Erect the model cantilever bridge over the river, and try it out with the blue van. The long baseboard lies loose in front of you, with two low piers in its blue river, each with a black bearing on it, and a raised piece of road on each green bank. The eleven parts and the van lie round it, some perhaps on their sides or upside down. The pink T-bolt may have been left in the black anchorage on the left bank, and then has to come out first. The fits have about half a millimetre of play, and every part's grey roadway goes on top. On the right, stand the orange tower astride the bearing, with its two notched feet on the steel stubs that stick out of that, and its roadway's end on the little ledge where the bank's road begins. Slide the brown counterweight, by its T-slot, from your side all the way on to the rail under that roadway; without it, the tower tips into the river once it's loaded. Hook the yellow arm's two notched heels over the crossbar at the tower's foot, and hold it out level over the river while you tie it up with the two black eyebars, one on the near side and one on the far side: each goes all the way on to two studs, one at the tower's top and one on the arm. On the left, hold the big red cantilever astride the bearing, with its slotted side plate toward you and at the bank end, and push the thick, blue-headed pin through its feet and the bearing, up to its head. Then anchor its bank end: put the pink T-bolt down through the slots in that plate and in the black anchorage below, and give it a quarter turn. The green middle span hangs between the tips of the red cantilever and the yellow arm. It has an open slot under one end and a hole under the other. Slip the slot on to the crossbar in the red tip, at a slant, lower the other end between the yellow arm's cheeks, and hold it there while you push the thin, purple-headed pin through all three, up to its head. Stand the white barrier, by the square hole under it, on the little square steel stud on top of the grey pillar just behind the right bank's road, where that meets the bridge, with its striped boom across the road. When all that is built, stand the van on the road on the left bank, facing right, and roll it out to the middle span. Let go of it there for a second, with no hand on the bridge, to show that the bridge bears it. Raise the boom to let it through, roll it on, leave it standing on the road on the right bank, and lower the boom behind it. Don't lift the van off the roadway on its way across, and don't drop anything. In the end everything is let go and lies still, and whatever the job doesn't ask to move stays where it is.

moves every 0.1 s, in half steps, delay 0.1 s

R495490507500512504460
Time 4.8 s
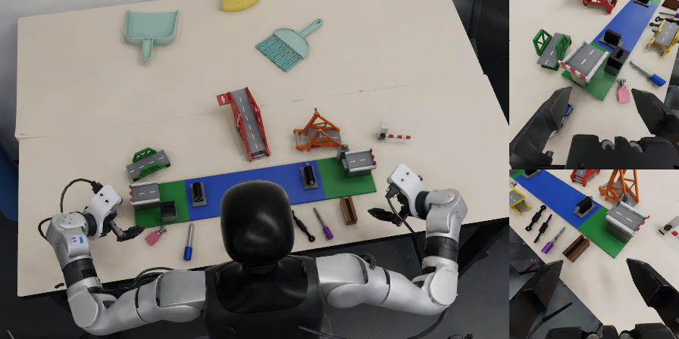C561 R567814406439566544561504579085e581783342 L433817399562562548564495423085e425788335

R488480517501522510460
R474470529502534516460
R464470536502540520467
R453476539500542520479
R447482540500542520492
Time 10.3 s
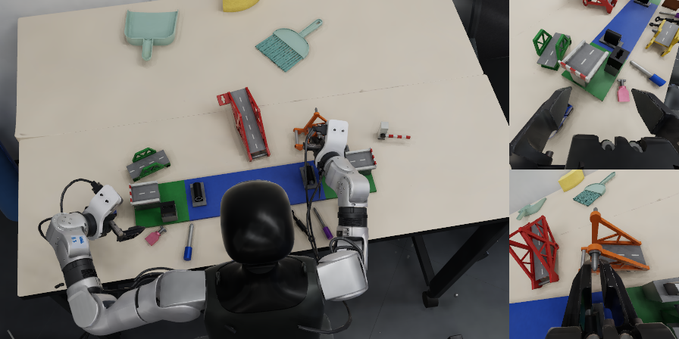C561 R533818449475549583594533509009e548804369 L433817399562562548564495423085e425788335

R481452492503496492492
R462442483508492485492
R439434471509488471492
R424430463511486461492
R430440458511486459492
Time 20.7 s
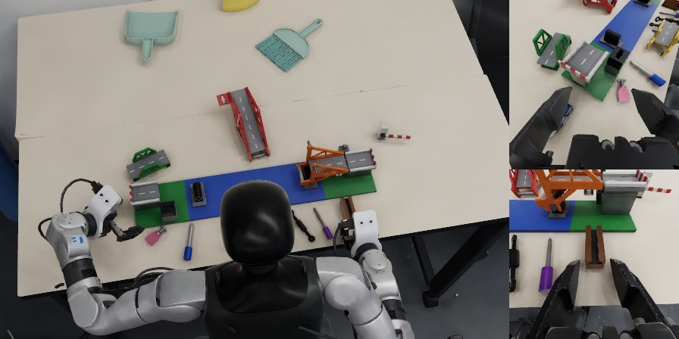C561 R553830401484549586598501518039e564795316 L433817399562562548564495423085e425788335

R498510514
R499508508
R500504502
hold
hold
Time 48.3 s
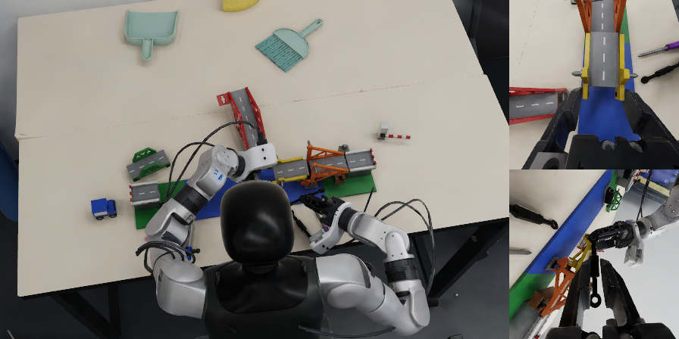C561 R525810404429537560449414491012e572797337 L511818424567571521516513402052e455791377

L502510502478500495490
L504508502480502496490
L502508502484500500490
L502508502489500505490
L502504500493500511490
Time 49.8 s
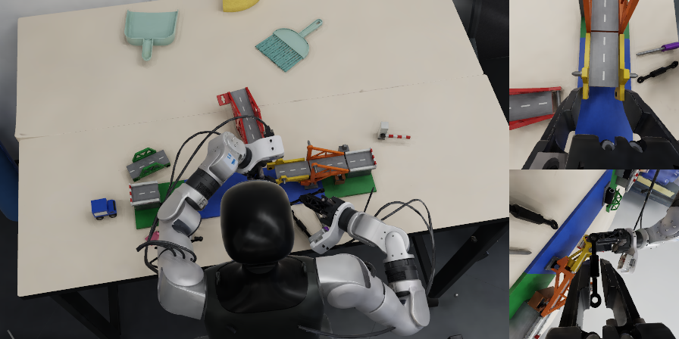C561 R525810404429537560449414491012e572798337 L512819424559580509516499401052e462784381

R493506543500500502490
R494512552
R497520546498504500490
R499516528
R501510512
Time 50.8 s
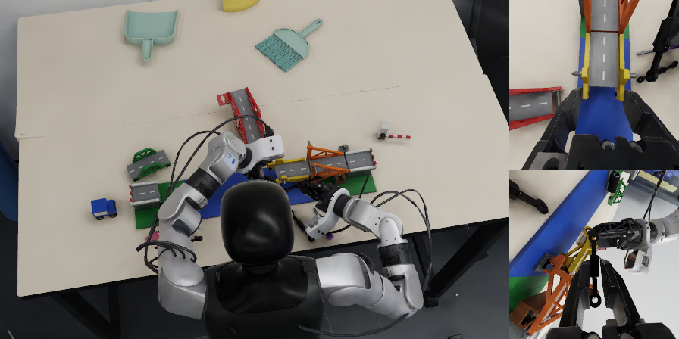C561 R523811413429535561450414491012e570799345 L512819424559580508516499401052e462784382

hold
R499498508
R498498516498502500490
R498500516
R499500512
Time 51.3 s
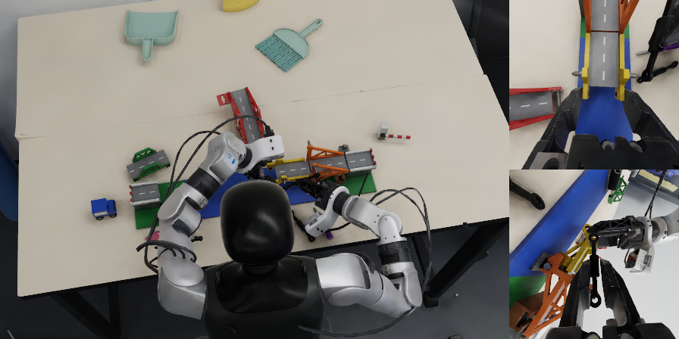C561 R523811415429535561450414491012e570800346 L512819424559580508516499401052e462784382

R497498508
R497498508
R497498508
R499498508
R499498506
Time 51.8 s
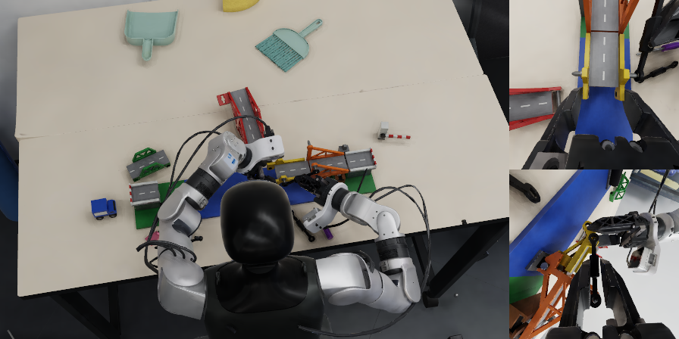C561 R523811417429536561450414492012e570800349 L512819424559580508516499401052e462784382

R500498504
R499498508
R499498512
R498498514
R499500508
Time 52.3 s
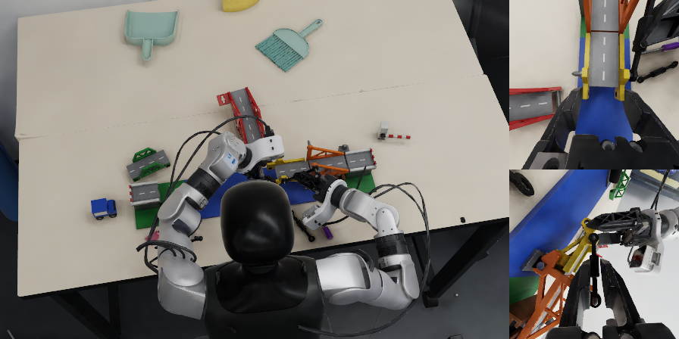C561 R522811419429536561450414493012e569800351 L512819424559580508516499401052e462784382

R500500504
hold
hold
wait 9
R502500502500500500516 L500502500502500500516
R502500502500500500516 L500502500500500500516
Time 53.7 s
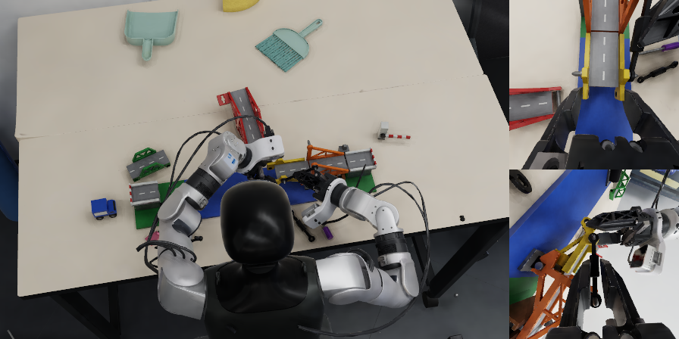C561 R522811419429536561450414493012e569800351 L512820425559580509516499401054e462784382

R502498502500500500513 L500498496500500500512
L500496498
L498496500
hold
hold
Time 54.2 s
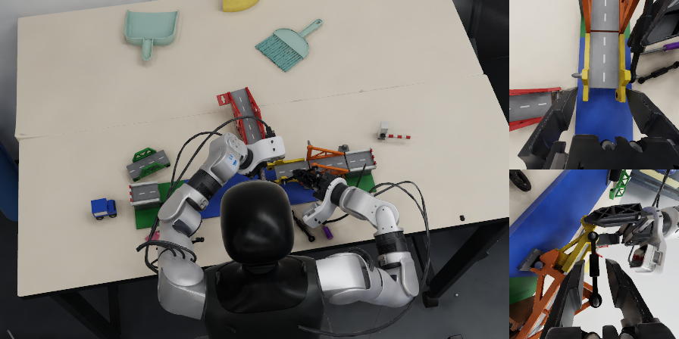C561 R522811420429536561450414493026e570799351 L512820424559580510516500401067e462784381

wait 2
R509494491 L492488499
R520488482 L482476498
R532482471 L472462495
R534476468 L473454493
R543470459490508513500 L485466494
R550468453477518523500 L496482498
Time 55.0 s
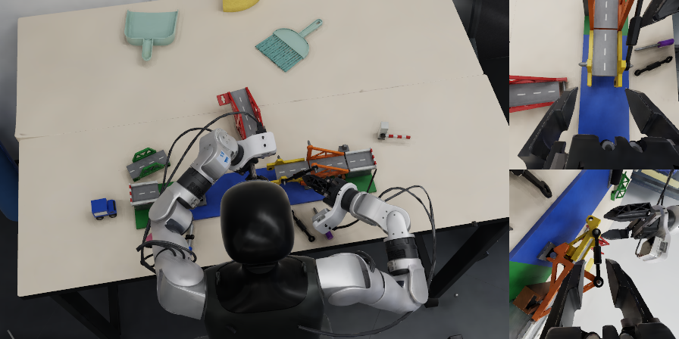C561 R529810415430538561450414495026e573796346 L506814424558581510517500401067e458782381

R557464458468528532500 L500474484507508511461
R560460469464532536500 L497458471513516524461
R562458483461534540500 L503458454516528538474
R563458495459536541500 L510470447515534544493
R565460512459538541500 L517492442511540546500
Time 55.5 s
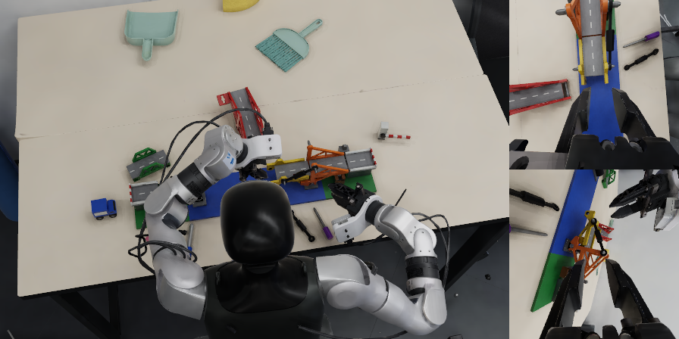C561 R541804406434540564472408528026e578789335 L507806418548587510504509400029e457776383

R568466522457538541500 L519506438509544545500
R561470533459536538500 L529520439505548541500
R556474539462532534500 L533528439504550539500e547460508
R544480539469526527500 L538534448502552532500e554466506
R536486536475522521500 L540540450498552530500
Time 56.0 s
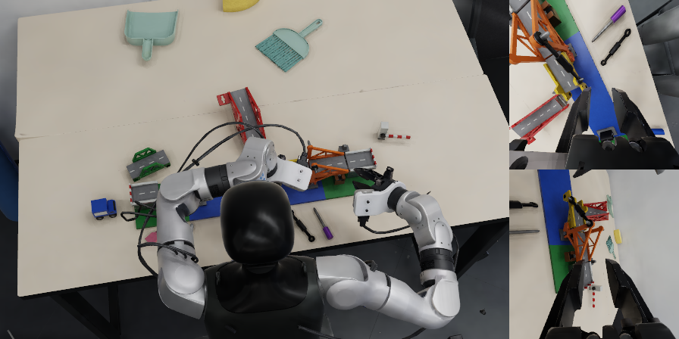C561 R553797412440543567505418557026e582781336 L514807405521598504464512408029e465768386

R524496521484514514500 L543544461497554526500
R515502510491510507500 L543540475499554524500
R508502503 L536538488502550520500
R506502501 L529538495504546517500e552494488
R504500500 L518534502507534513500e537494490
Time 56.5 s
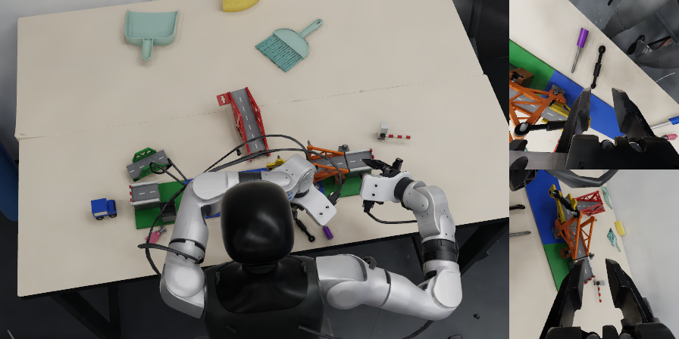C561 R556796416442544568517424563026e582779339 L524816396504600498427502431029e478766385

R504500500 L512532497505526511500
R504498500 L506522501502514504500
R504498500 L502510504
L499504506
L499502506
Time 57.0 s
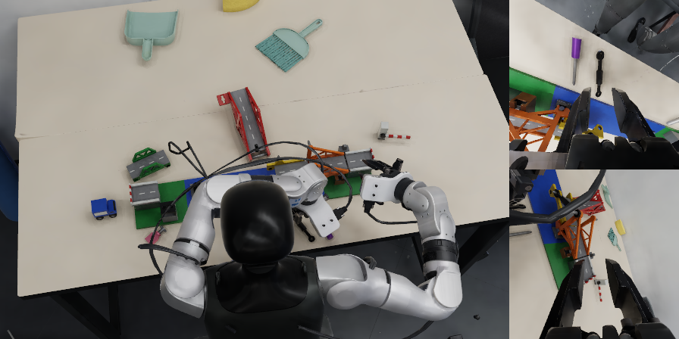C561 R556797416442545568517425564026e583779339 L526820395498600500417499444029e483765383

L499502508
L499502506
L499500506
hold
hold
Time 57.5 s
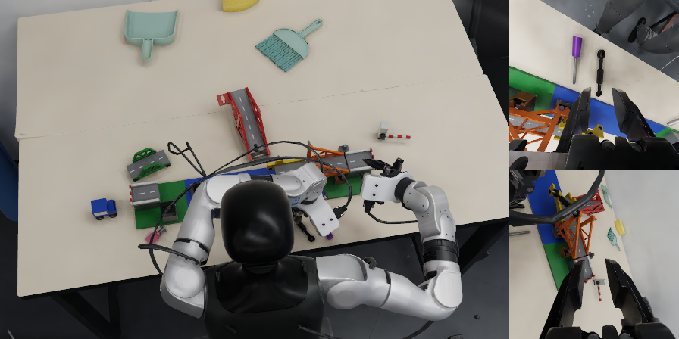C561 R556796416442545568517424563026e583779339 L526821396498600501417499444029e483766383

hold
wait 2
L502518498
L502532498
L502532498
L502526500
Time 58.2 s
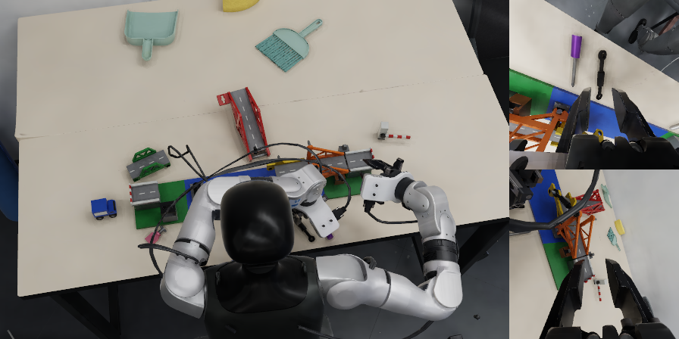C561 R556796416442545568517424563026e583779339 L526824396499600500418499443029e483768383

L502522500
L502522500
L502520500
L502516498
L500516498
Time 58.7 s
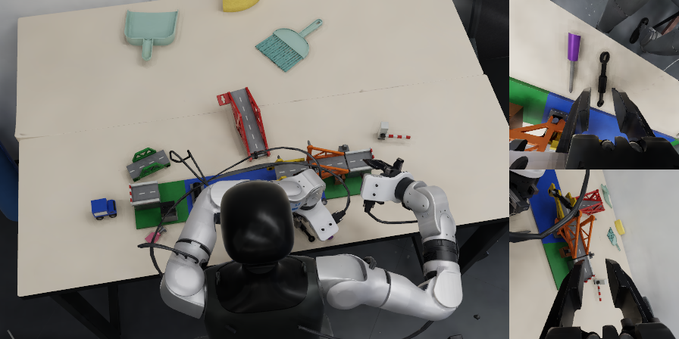C561 R556796416442545568517424563026e583779339 L526828396499600501418499443029e484770383

L500516498
L500516498e508500497
L502510498e508496497
L500506496
L502502496
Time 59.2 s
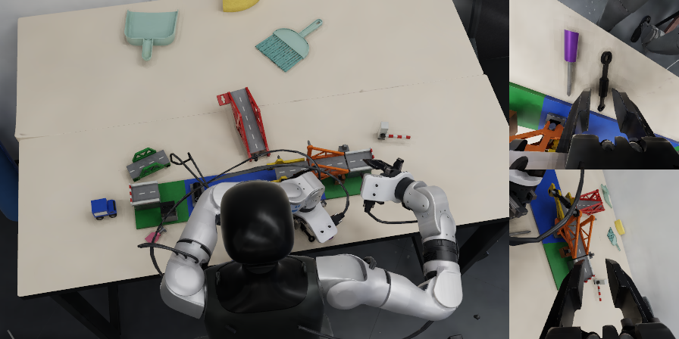C561 R556796416442545568517424563026e583779339 L526831397499600501418500443029e484771382

hold
L500500496500500502471
L502500496500500502471
L500500498500500500485
L500500500500500500489
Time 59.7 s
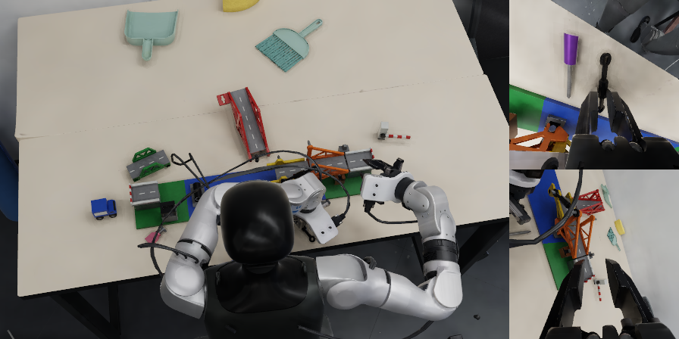C561 R556796416442545568517424563026e583779339 L526831396498600501418499443012e485771382

L498500500500500500489
L500500500500500500489
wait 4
L500486500
L500472500
L506446503501498492490
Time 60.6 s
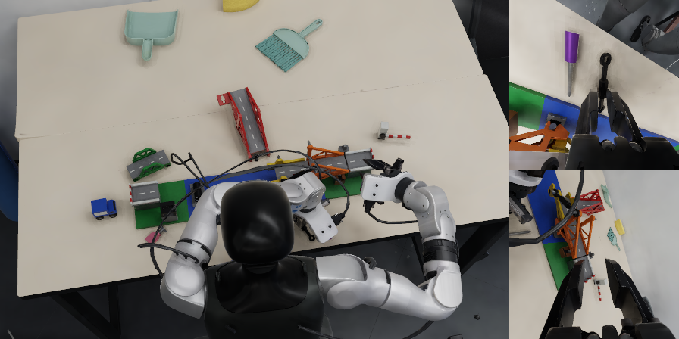C561 R556796416442545568517424563026e583779339 L526830397498600502418500443012e484770382

L512428503502494484490
L523400509503486470490
L533380510505480460490
L537380514508474453490
L536390518510468451490
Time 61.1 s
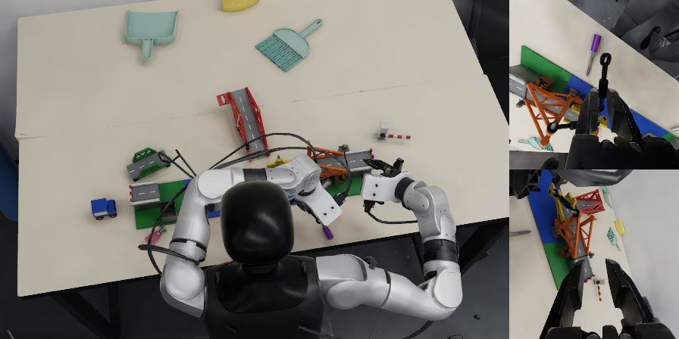C561 R556796416442545568517424563026e583779339 L529811400515599506425515436012e479761384

L531406528510466449490
L527414541512462447490
L517430560516462448490
L509444576518462450490
L494462600522462452490
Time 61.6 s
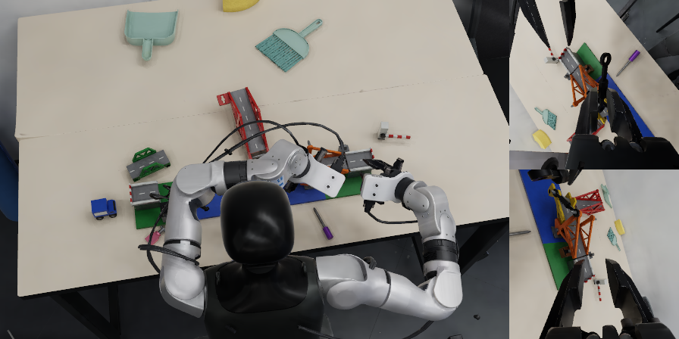C561 R556796416442545568517424563026e583779339 L534794408545586523455544422012e471759385

L482470621525460455490
L470486619525456461490
L465494611524454467490
L462504584519448472490
L460508568515442476490
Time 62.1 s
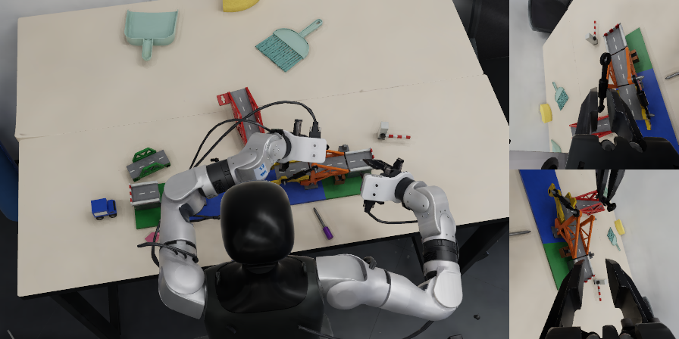C561 R556796416442545568517424563026e583779339 L529794430555567550496562422012e466770385

L465518542511438479490
L468526531508438483490
L471536523505440491490
L471542523503446494490
L476544519502456500490
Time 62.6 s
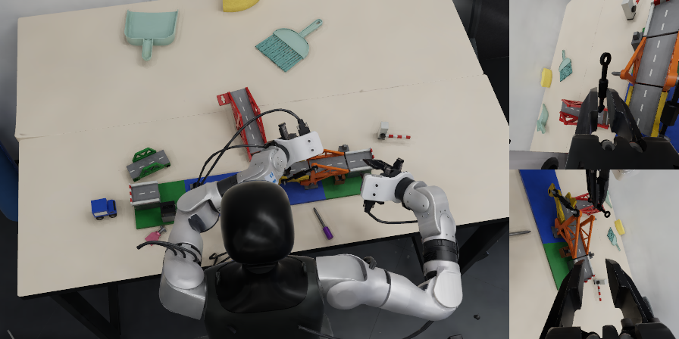C561 R556796416442545568517424563026e583779339 L524802437535559572536563431012e472781383

L480544518502464502490
L490524513502480502490
L493506507504490502490
L495494505
L502492504
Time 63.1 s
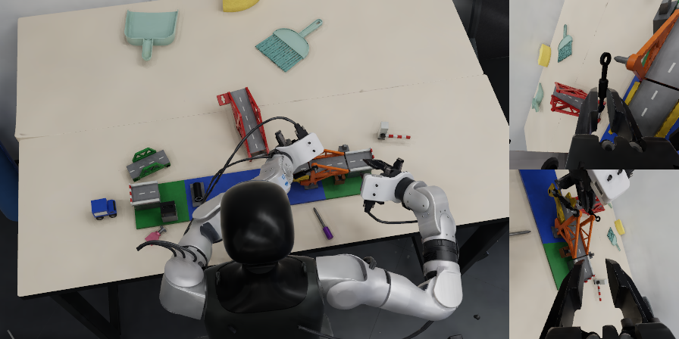C561 R556796416442545568517424563026e583779339 L520810440519561577549562439012e479785380

L504494500
L504494500
L506494501
L504496500
L504498498
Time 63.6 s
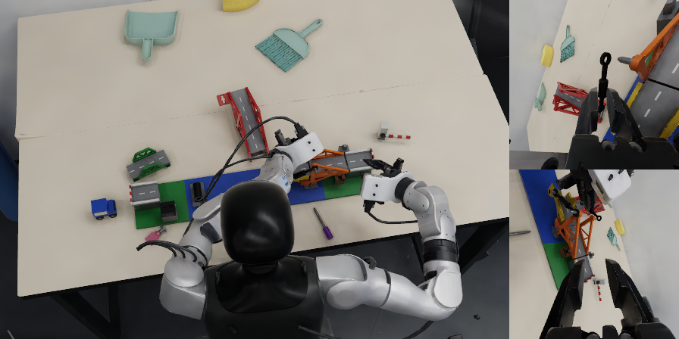C561 R556796416442545568517424563026e583779339 L520809440519560578549563440012e479785380

hold
hold
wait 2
L503506494502500498490
L507510489504500496490
L507506491
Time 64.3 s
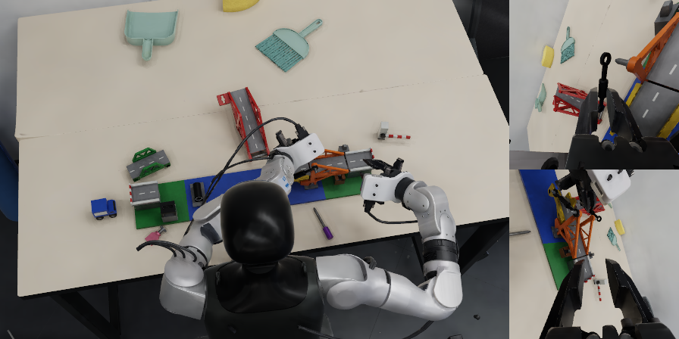C561 R556796416442545568517424563026e583779339 L521809440519559578548564440012e479786379

L504498496
L500496498
hold
L498500496
L498502496
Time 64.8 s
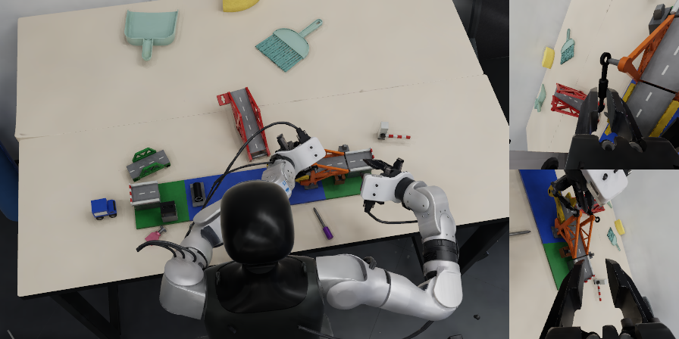C561 R556796416442545568517424563026e583779339 L522810438520557579549564441012e479788378

L501502494
L500500496
L500500496
L501500494
L501500494
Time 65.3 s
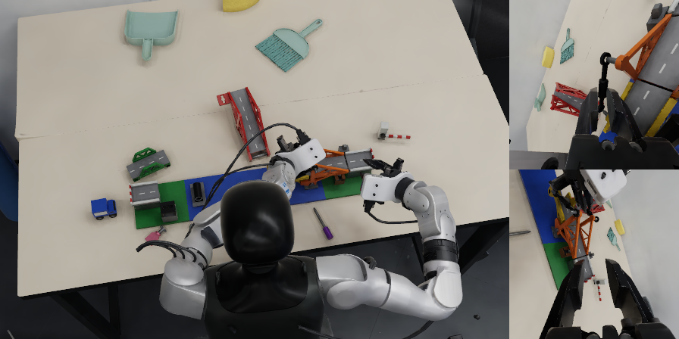C561 R556796416442545568517424563026e583779339 L522810437520557579549564441012e479788378

L501500494
L501500494
L501500494
L501502494
L500502496
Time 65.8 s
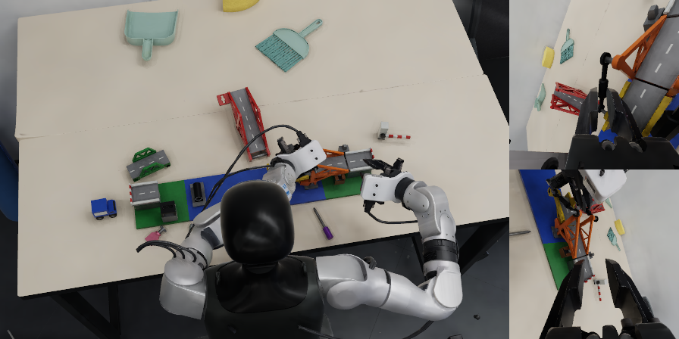C561 R556796416442545568517424563026e583779339 L522810436520557580549564441012e479789378

L501500492
L502500486
L502502484
L501500490
L501500494
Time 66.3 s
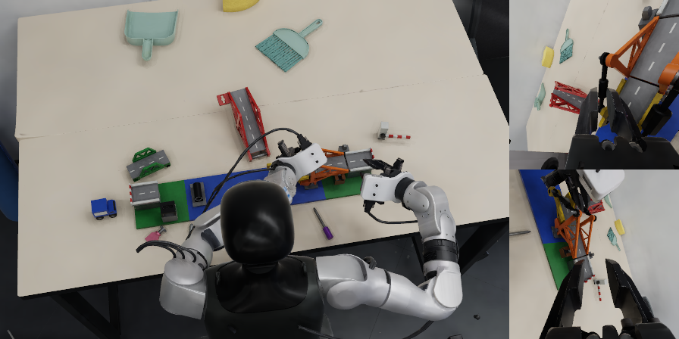C561 R556796416442545568517424563026e583779339 L522810434520557580549564441012e479790377

hold
hold
hold
hold
L500502500500500500514
L500502500500500500510
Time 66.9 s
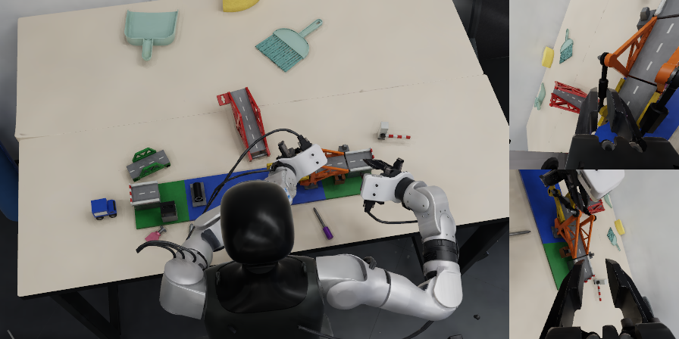C561 R556796416442545568517424563026e583779339 L522810434520557580549564441012e479790377

L500502500500500500507
hold
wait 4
L497492488
L495484477
L490474463
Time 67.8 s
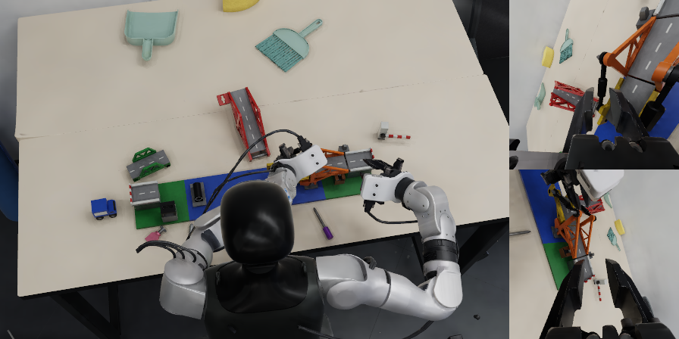C561 R556796416442545568517424563026e583779339 L522809433520557580549564441021e478790377

L485470458
R486496513503504512540 L460480467503492494511
R471490523503508523540 L445498467500492486511
R451486539501516540526 L430502466509488475507
R442488548498520550507 L421500467519486472500
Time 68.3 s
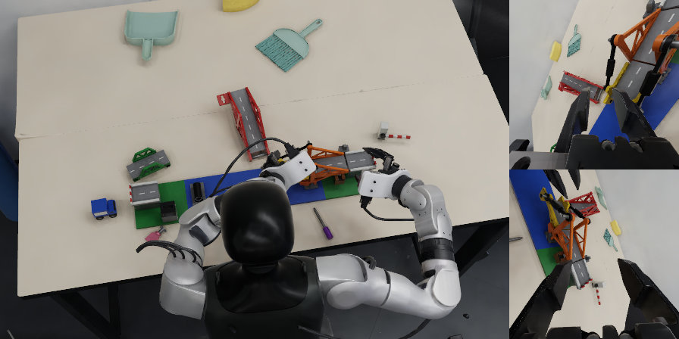C561 R554795419442538571525425561063e582781341 L514806427517553583555565447031e469790378

R435494557495524558500 L410494459524486465500
R432502561491524557500 L407488453527486461500e375536429
R427508558484524554500 L410484445523486456500e373518413
R425510556480522550500 L421490434514490451500
R415514554474522547500 L431500434502490450500
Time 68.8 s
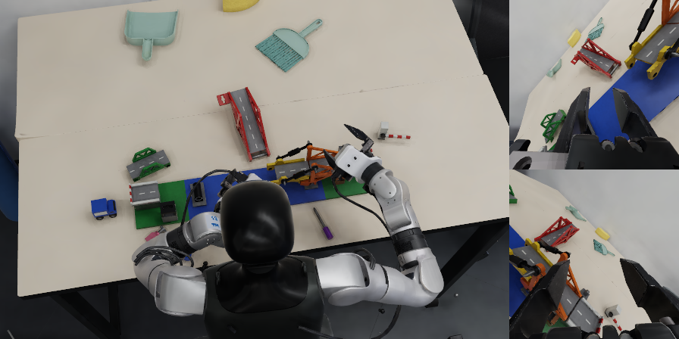C561 R540791432445516582563444554067e576790350 L491809417515537591575555465031e446800362

R409516554473522545500 L430500441498486451500
R393524554467522542500 L438514448491482453500
R385532553465520538500 L436528448487478456500
R377548550464520532500 L442532441484478462500
R378562546465522524500 L445534433482478466500
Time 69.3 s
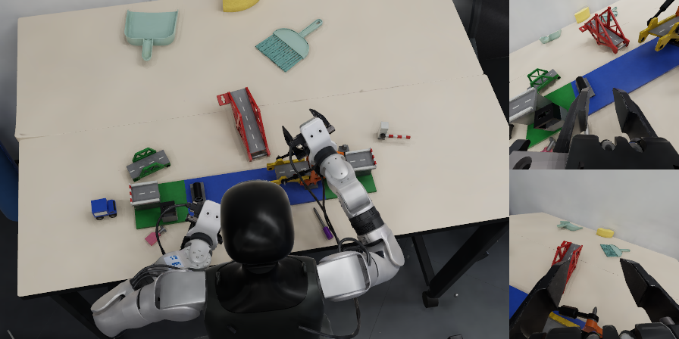C561 R519793446455514588587482547067e561799366 L475817402514542590593524474031e431796335

R389570539470520517500 L456528424483480472500
R405568535479520510500 L461520419485480476500
R434558529490516501500 L470512416488482482500e489432436
R445542522496512500500 L475508419492484485500e494430447
R464516512502504496500 L484504428493488487500
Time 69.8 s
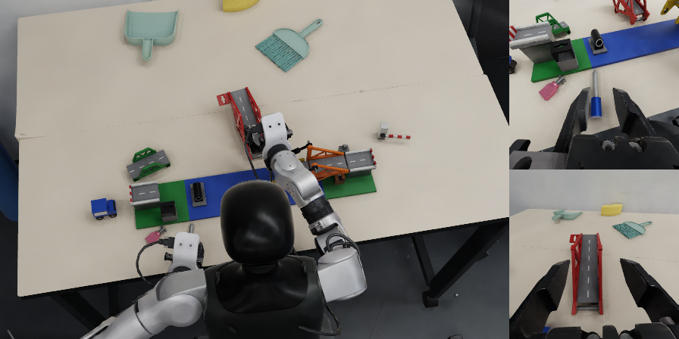C561 R501809454468529590594503533067e540802374 L465824384507553585599505488031e428784316

R471494505506498497500 L485506436493490489500
R478480501510496497500 L494504463495496493500
R476474499510494497500 L500502482
R474474499508494499500 L503504490
R474476497508494499500 L501506488
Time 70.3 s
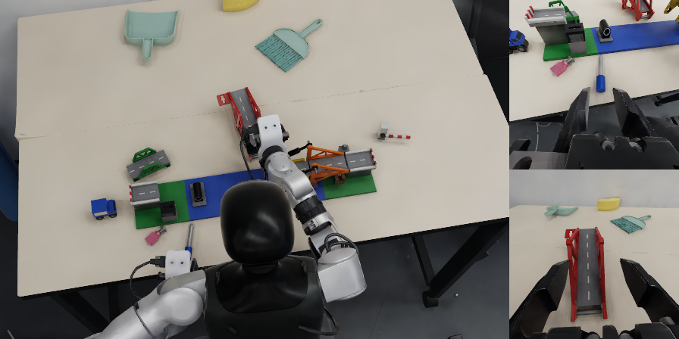C561 R500812455471530591596503530067e537802374 L462824376505553584600500494031e428777311

R480480498506494499500 L501506488
R486488498504496498500 L501508488
R492492499 L501506492
L503504494
L503504494
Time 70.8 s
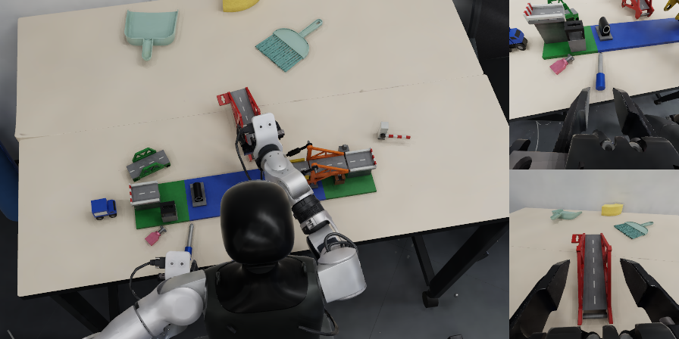C561 R497810455469528591595501532067e536801375 L462824375505555584600500494031e428776311

L500502496
hold
hold
hold
hold
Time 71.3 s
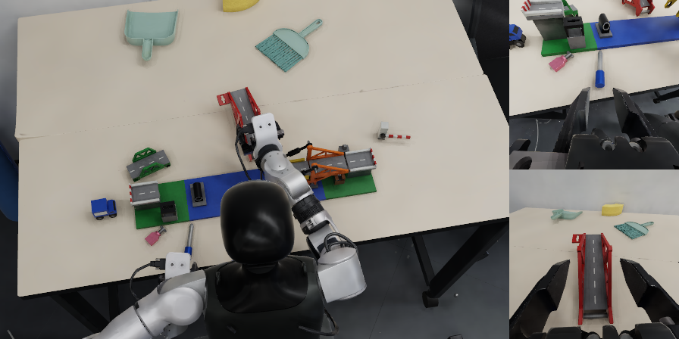C561 R497810455469528591595501532067e536801375 L462825374505556583600499494031e428776311

L498506514504500500500
L499514522
L498518520502500500500
L499520512
L499516512
L501514512
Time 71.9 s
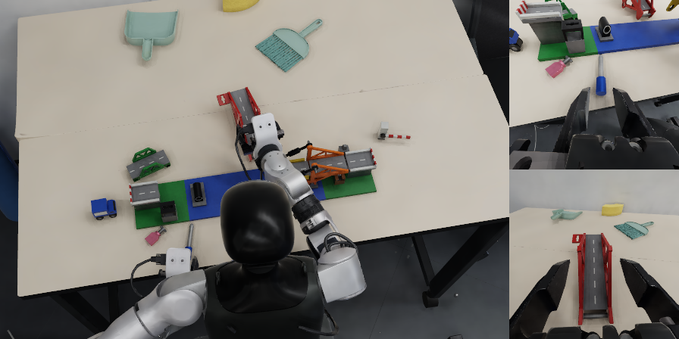C561 R497810455469528591595501532067e536801375 L462826378506553585600499494031e428780312

L499516510
L499512506
L499512508
L501510510500500502500
L501510508
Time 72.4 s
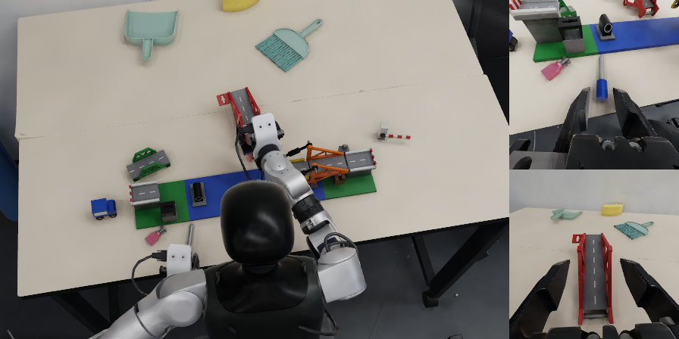C561 R497809455469528591595501532067e536801375 L462828381506553585600499494031e429783313

L500508502
L498504500e495498507
Le495498507
hold
L498502500500498498475
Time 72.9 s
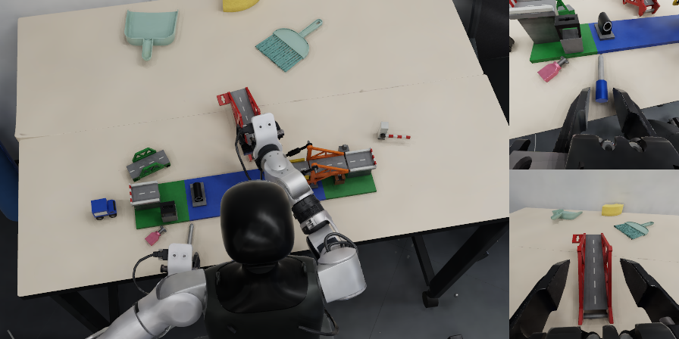C561 R497809455469528591595501532067e536801375 L462829381506553584600500493031e429784314

L498502500500500500475
L500500500500500500486
L500500500500500500491
L502500500500500500491
L502500500500502500491
